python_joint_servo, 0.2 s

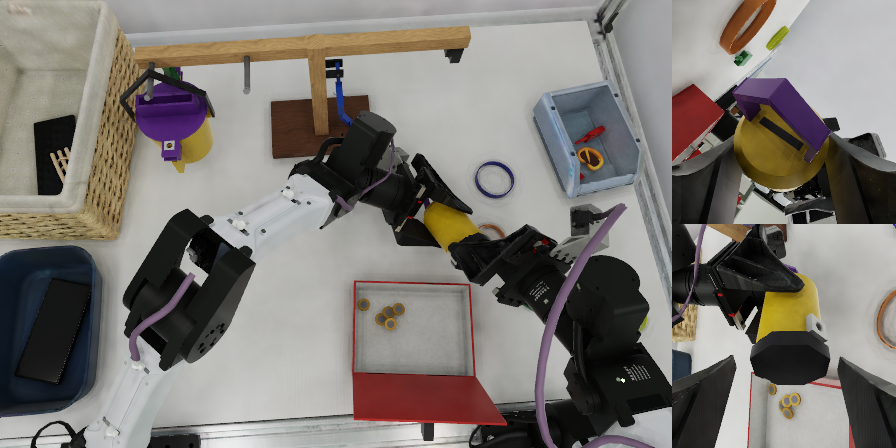R joints 7 37 16 -5 -14 42, 245 -211 135, 85 32 -43, -5 -75 -66, 80. L joints -43 140 101 -4 52 -92, 307 -186 96, -20 -89 -42, 54 -46 71, 58. Camera 68 -4 811, 33 -1 -94, -7 -100 -1
right.servo_j([0.125, 0.654, 0.282, -0.081, -0.236, 0.736])
right.gripper.move(0.080)
left.servo_j([-0.748, 2.442, 1.765, -0.075, 0.905, -1.601])
left.gripper.move(0.058)

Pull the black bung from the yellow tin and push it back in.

right.servo_j([0.131, 0.693, 0.274, -0.027, -0.223, 0.742])
left.gripper.move(0.016)
